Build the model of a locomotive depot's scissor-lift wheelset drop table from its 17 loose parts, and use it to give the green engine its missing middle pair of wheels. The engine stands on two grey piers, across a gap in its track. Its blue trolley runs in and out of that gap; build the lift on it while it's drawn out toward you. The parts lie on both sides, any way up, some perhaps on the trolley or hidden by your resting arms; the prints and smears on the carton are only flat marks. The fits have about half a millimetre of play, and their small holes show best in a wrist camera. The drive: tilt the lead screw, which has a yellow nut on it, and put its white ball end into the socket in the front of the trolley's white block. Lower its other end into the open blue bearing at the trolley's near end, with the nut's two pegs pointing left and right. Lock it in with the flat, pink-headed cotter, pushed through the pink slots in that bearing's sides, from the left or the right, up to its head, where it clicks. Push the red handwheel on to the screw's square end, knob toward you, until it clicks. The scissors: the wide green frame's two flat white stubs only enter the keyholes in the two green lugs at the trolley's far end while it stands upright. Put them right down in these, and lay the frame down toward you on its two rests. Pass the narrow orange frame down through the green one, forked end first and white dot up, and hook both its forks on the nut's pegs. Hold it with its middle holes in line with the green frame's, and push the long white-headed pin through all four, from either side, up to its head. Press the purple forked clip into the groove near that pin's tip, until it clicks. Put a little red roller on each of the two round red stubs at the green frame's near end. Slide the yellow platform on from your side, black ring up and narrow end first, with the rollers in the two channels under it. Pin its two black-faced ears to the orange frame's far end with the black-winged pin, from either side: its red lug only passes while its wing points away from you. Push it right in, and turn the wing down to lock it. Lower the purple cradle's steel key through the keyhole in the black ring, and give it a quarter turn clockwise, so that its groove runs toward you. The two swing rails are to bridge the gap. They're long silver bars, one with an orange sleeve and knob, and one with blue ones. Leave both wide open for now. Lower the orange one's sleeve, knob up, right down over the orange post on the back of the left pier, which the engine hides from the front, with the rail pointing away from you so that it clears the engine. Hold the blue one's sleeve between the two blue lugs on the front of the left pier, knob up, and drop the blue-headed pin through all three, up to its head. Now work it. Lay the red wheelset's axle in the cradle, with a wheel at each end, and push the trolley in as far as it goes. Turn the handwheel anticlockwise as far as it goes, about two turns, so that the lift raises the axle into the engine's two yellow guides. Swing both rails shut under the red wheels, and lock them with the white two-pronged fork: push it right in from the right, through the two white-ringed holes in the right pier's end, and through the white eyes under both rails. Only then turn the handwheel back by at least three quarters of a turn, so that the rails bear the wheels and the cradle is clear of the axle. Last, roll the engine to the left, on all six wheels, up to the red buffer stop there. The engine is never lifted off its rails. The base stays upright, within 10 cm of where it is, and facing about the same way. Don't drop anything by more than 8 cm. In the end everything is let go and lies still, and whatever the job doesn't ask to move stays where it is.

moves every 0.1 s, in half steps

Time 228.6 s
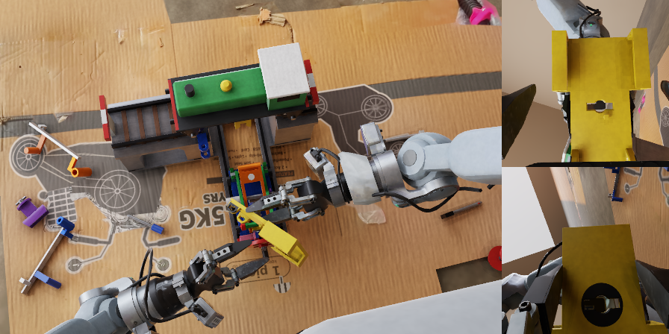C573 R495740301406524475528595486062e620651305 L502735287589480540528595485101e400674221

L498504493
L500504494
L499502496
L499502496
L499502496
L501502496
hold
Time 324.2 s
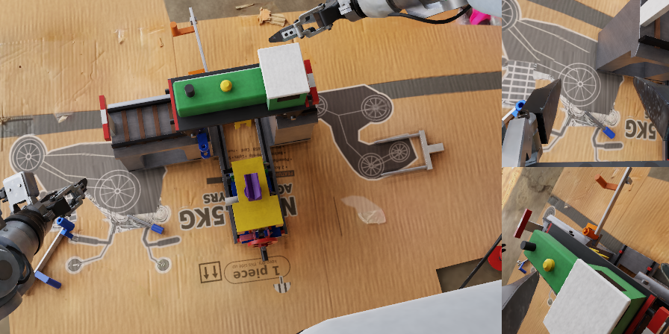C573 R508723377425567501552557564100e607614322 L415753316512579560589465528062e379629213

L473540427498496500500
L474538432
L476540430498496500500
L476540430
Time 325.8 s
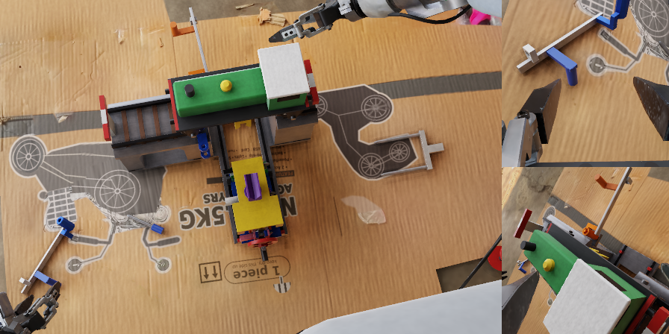C573 R508723377425567501552557564100e607614322 L399777273507578562586464536062e380630209

L495516472
L495512478
L496510483
L498510483
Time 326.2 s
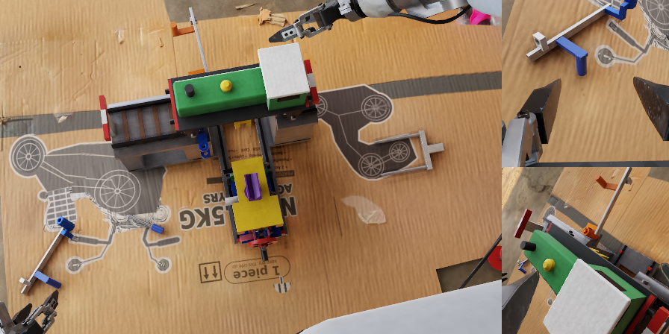C573 R508723377425567501552557564100e607614322 L398779270507578562586464536062e380631209

L498510483
L499512481500498500500
L498510483
L501508488
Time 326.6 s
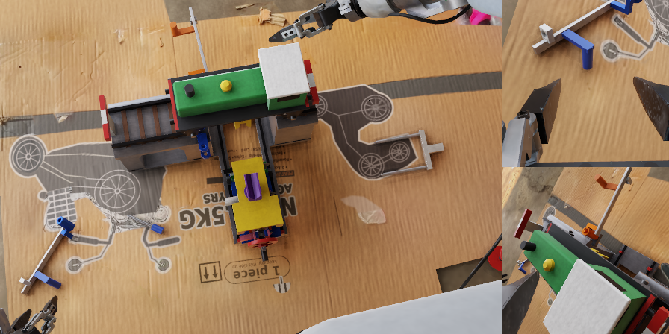C573 R508723377425567501552557564100e607614322 L397780268506578562586464536062e380632209

L501504494
L503502497
L503502497
L503502497
L503502497
hold
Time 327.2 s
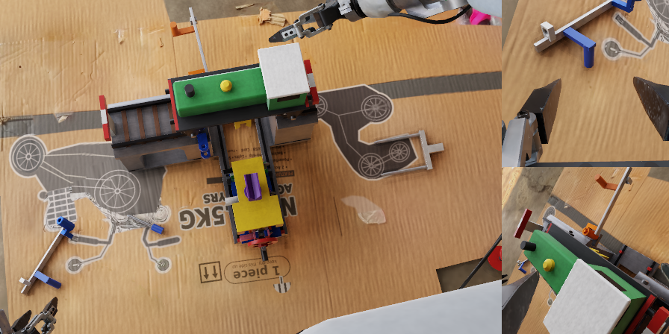C573 R508723377425567501552557564100e607614322 L397780267506578562586464536062e381633209

hold
hold
hold
L500522516500500500473
L500542531500500498473
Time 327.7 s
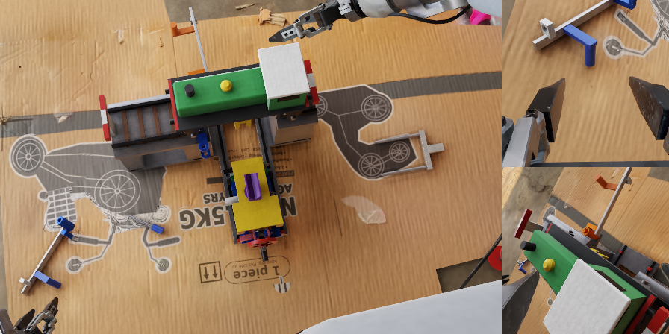C573 R508723377425567501552557564100e607614322 L398784268507578562586464537048e381635210

L499532527500500500481
L491524529501500502495
L493526527
L499524529
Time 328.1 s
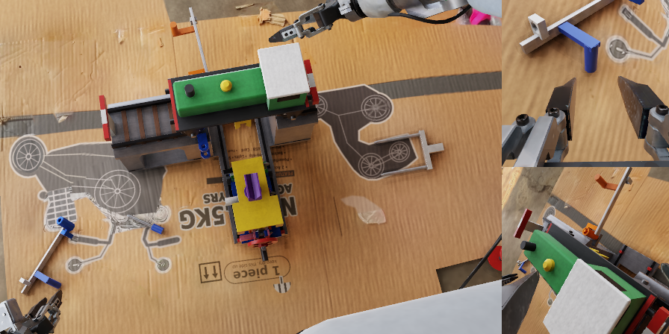C573 R508723377425567501552557564100e607614322 L399790272507578562586464536037e382642213

L495516521
L496512517
L496510517
L496510517
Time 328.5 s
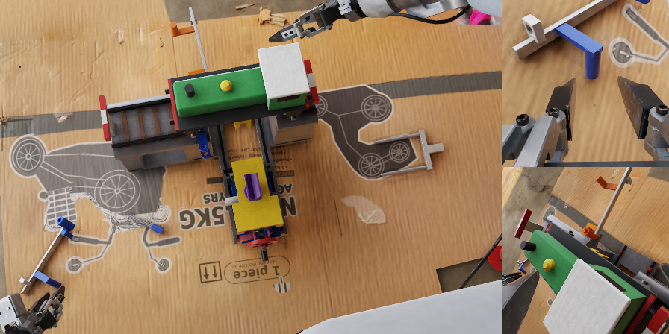C573 R508723377425567501552557564100e607614322 L399793275507578562586464536037e383645214

L496510517
L498510516
L498508516
L497504514
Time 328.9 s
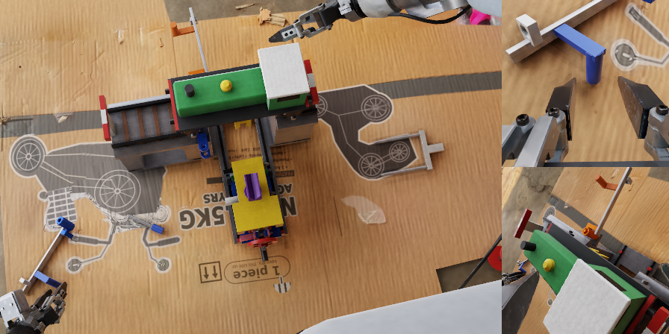C573 R508723377425567501552557564100e607614322 L399795276507578562586464536037e384647215

L495500511502500500464
L496498509502500500464
L496498507500500500476
L499498506500500500489
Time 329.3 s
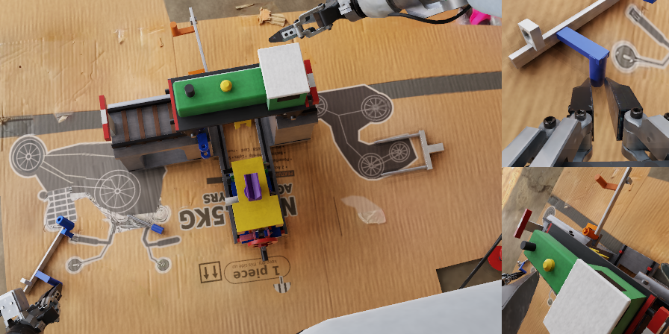C573 R508723377425567501552557564100e607614322 L399795277507578562586464536013e384648215

L499498506500500500489
L497498505500500500489
L497498503
hold
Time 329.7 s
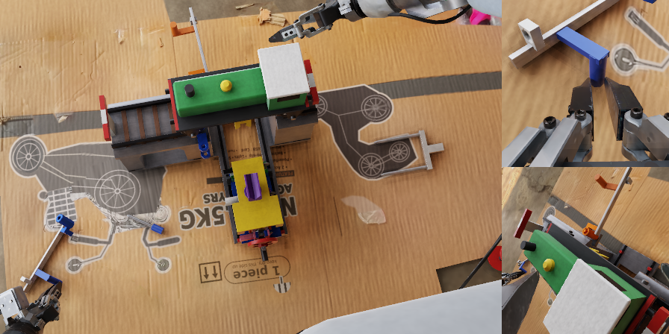C573 R508723377425567501552557564100e607614322 L399795278507578562586464536013e384647215

hold
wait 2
L505480497500500498490
L510462494
R511504488497504503460 L532454498499498487490
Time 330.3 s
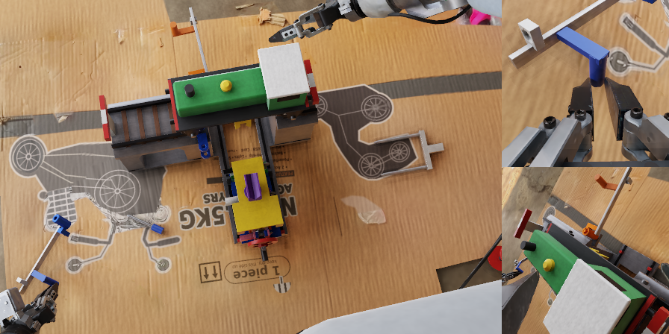C573 R508723377425566501552558563096e607614321 L399791277508578562585462537013e383643214

R522506477497508505460 L559454504497498479490
R527510474497510503469 L558458508497498481490
R531514458495512505488 L561462513499498479490
R537514443494516509500 L567466513498498477490
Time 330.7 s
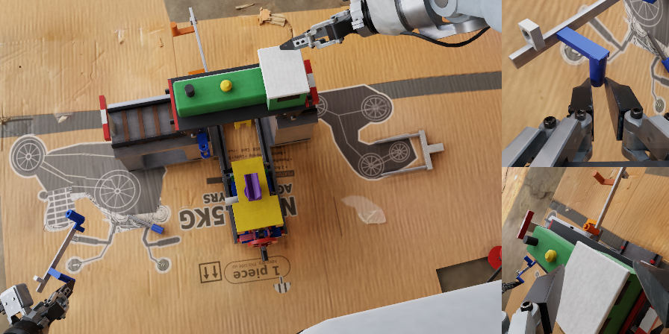C573 R513724372423563506554561558060e615615317 L410783278519578560578451539013e381637212

R545520437491518510500 L567468513498498477490
R536520431491518510500 L566466517498498477490
R530520429492520508500 L567466513498498477490
R525520424490520508500 L566466515498498477490
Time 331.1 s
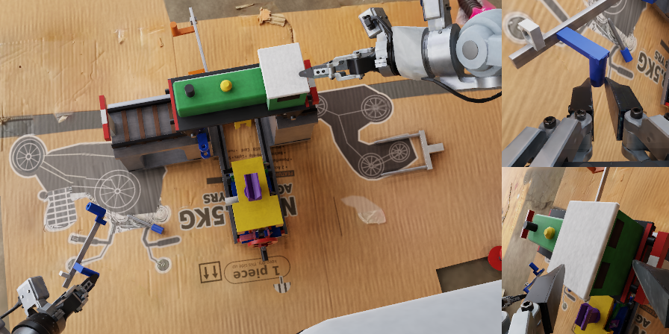C573 R521728360420559514558567547060e627617308 L423777280530575558569440542013e381635211

R515514448492512506500 L541480508498498485490
R507514448492510506500 L539480510500498485490
R506514442492514508500 L553474509497498481490
R507522421489516510500 L567468513496498476490
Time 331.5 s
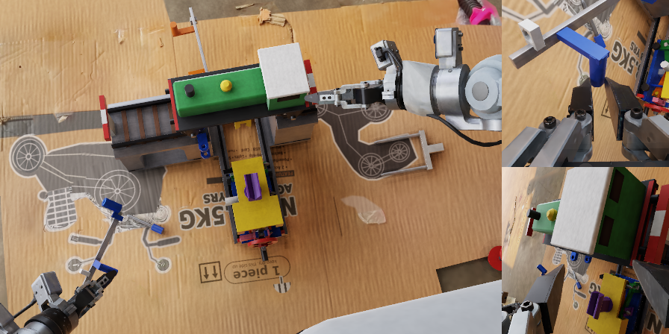C573 R523730349419555519558572538060e632619303 L433772281539572557560433544013e380634211

R505516446492510506500 L543476511500498485490
R499514446494508509500 L539478508500498485490
R496514443495512511500 L554474507497498481490
R495524420489514512500 L567468511498498477490
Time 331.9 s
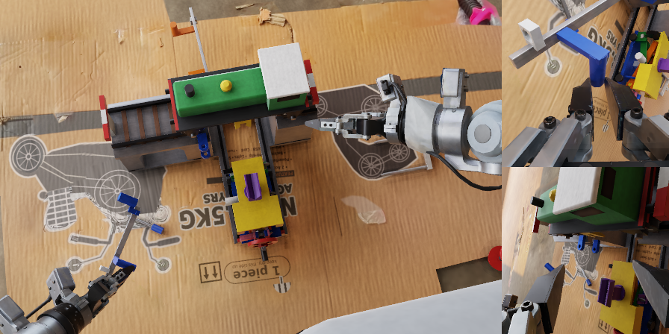C573 R522733339417550524556577531060e635623299 L443767283547568557550427547013e380634211

R497516446492508508500 L543478511500500485490
R495514447494508509500 L543480509498500485490
R489516444497512512500 L553474509497498481490
R485522420493512513500 L569466513498498477490
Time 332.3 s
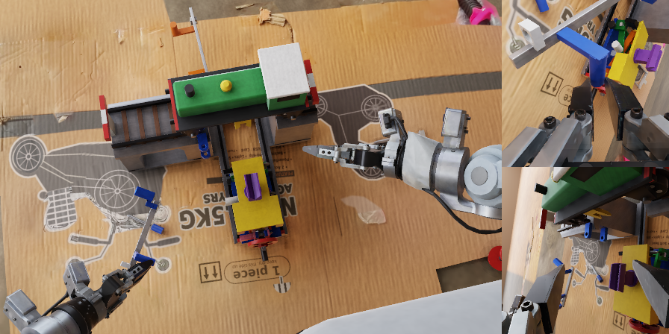C573 R521736328415545529552582525060e636628298 L452762285554563556540422549013e381635212

R491516446494506507500 L546478507500500485490
R488514450496506507500 L543478509498498485490
R483514444498512510500 L553474509497498479490
R479522420495512513500 L571466514498498475490
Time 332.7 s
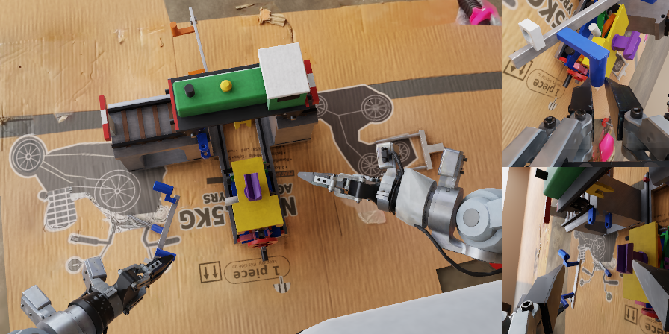C573 R518739317415540534548586520060e635635297 L462758286561556556529419551013e381637213

R484512449496506509500 L541480508498498485490
R489514460497504505500e502534482 L544478505498500485490
R488510466499506506500e503540478 L556472508497498481490
R490516456498508508500 L569466511498498477490
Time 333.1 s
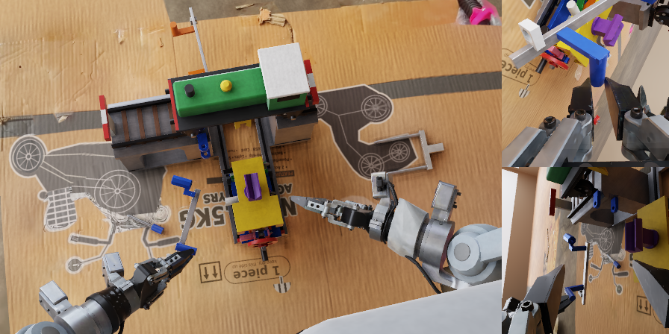C573 R515741308414535537544588516060e634643295 L472753288567549555518417553013e382640215

R490512465499506506500 L570466509498498475490
R493510471497504503500 L568468509496498474490
R495506480499504504500e506526477 L566468506496498476490
R497504489e511520472 L566466508496498476490
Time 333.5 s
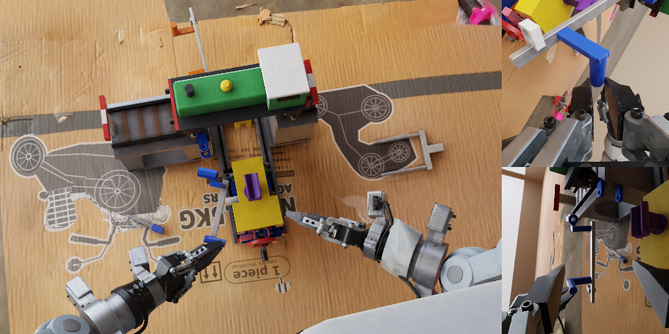C573 R513742303414533539541590514060e633649293 L485746291573539556503416555013e383645217

R502506499 L566468506496498476490
R505504503 L560472507497500479490
R504502501 L539482501498500485490
R504502501e511504480 L530486503499498489490
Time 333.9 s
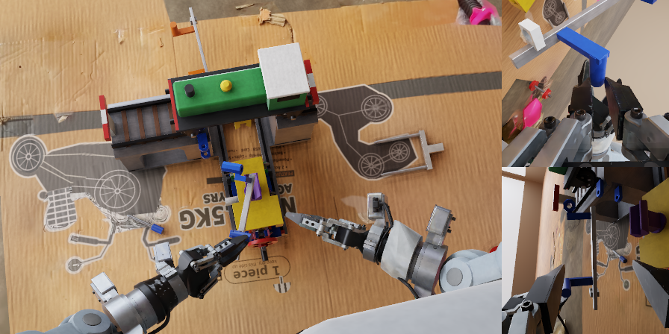C573 R513742303414533539541590514060e634650290 L495741292577530556491418556013e385650219

R504502501e514506477 L528488503499498489490
R503502503 L531486501499500489490e510520494
L522490501498500491490e508516492
L516494500498498493490
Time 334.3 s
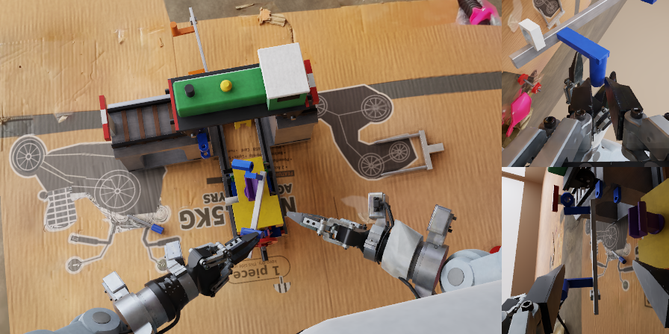C573 R513743303414533540541590514060e635650288 L499739293579526556486419557013e386653219

Re512506478 L516494500
Re512506476 L516494500499500496490
L518492501500500494490
L516492500498500493490
